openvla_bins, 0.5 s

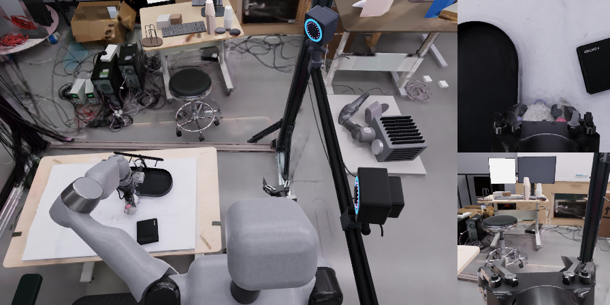R 210 111 1339, -22 -63 75, 97 -20 11, 88. L -449 223 1351, 0 56 83, -6 82 -56, 70. Camera 1307, 0 -56 -83

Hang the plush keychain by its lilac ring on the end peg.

128 128 128 128 128 128 255 128 138 143 128 128 128 121
